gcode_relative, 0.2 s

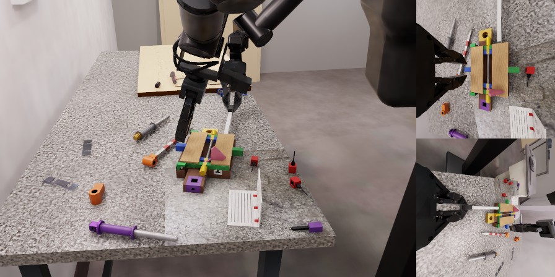R 356 -287 41, -3 71 -70, 100 4 0, 14. L 453 -9 75, 26 1 -97, -3 100 0, 33. Camera 242 755 499, 16 -86 -48, -98 -18 0

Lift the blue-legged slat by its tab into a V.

T1 G91 G1 X0.0 Y0.0 Z0.0 A0.0 B0.0 C0.0 S0.0
T2 G91 G1 X0.6 Y-0.3 Z0.1 A0.0 B0.0 C0.0 S34.2
